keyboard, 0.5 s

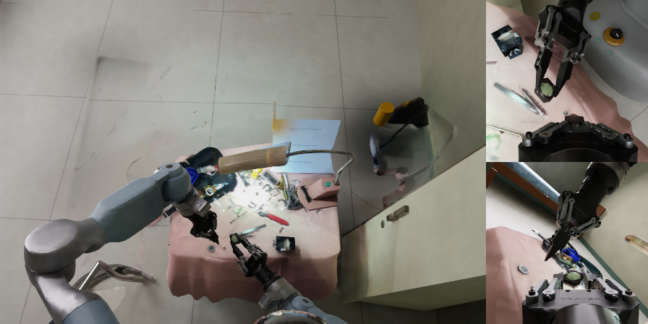R -16 1214 371, -60 17 78, 52 -65 55, 31. L -72 1231 368, 37 88 -30, -63 0 -78, 0. Camera 1289, 1 88 47, 100 -1 0

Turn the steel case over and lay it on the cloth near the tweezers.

R> d2 f1 w1 i34 q9 l44 x16
